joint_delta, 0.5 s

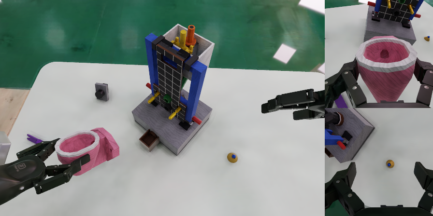R joints 134 -33 -97 72 -68 -72 104, 463 -260 223, 27 36 -89, 1 -93 -37, 92. L joints -80 9 106 -83 -29 46 45, 385 218 179, 60 -66 -44, -62 -74 27, 78. Camera 238 -3 651, 49 4 -87, 2 -100 -3

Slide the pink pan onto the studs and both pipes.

R500500500500500500500501 L798674362499225629995488
